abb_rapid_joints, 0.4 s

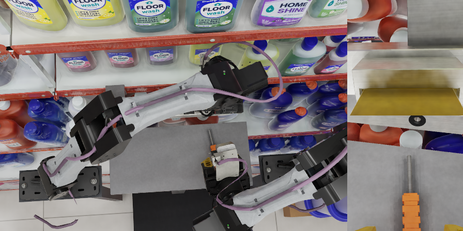R joints 116 93 44 -58 46 113, 29 -94 66, 74 12 -66, 17 -99 1, 40. L joints -70 124 107 -71 -7 -68, 168 -83 97, 13 1 -99, -2 -100 -1, 85. Camera -84 22 1116, 22 -1 -98, -6 -100 0
T_ROB_R: MoveAbsJ [115.5,93.3,43.8,-58.4,46.3,113.2], vmax, fine, tool0;
T_ROB_R: g_MoveTo 40.1;
T_ROB_L: MoveAbsJ [-69.5,124.0,107.0,-71.0,-6.9,-68.4], vmax, fine, tool0;
T_ROB_L: g_MoveTo 85.4;

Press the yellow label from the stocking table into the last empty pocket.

T_ROB_R: g_MoveTo 40.3;
T_ROB_L: MoveAbsJ [-69.7,124.2,115.4,-79.0,-6.9,-69.1], vmax, fine, tool0;
T_ROB_L: g_MoveTo 86.1;
